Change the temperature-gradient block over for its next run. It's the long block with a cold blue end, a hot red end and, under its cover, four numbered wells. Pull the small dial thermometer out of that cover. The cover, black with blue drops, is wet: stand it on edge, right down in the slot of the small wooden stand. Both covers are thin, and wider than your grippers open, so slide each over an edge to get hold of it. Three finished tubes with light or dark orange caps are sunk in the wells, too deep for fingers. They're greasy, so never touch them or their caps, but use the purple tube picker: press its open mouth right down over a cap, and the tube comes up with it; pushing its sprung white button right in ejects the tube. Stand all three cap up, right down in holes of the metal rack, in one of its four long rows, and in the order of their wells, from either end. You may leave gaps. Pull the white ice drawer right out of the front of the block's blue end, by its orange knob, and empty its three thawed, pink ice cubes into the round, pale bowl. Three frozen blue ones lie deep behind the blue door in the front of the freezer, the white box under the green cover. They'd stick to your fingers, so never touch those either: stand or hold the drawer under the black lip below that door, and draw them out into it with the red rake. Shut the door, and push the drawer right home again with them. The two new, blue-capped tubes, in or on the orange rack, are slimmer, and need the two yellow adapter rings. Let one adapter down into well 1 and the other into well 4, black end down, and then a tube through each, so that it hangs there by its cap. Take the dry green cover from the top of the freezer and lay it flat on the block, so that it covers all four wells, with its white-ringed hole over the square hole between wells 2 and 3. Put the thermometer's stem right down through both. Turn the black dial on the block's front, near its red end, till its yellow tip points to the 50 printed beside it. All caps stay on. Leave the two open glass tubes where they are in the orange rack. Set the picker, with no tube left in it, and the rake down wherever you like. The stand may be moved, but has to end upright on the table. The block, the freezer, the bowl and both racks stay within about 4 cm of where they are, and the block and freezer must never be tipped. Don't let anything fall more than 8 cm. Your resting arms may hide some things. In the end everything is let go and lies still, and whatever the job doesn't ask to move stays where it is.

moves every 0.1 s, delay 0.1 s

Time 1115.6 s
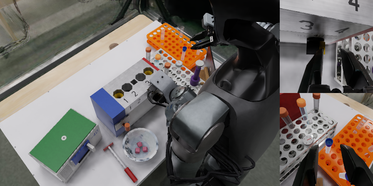C557 R548661405417555505507500600033e610624367 L521673361475575562568468566026e525647290

R490520502 L505468486503502498500
R492516501 L493475480505507499500
R493513501 L482483477507512500500
R494510501 L478489478507513500500
R497507500 L479486481510513500500
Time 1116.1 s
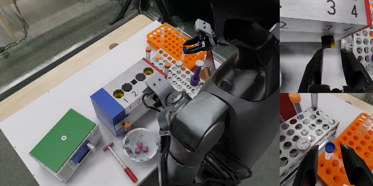C557 R543667406417555505507500600033e605628369 L516665352478572565575469559026e520643281

R499504500 L478485480512514501500
R500502500 L479486482511512502500
L477481485513512505500
L473478484516512508500
L479483488512509507500
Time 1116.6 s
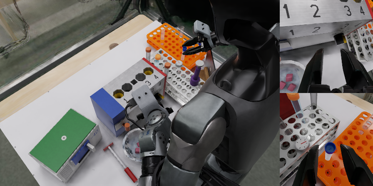C557 R542668406417556505507500600033e604628369 L508662341491564577585465539026e511630264

L478479491514509510500
L476477489515510512500
L471476483515512516500
L468471488517512518500
L464470492516511519500
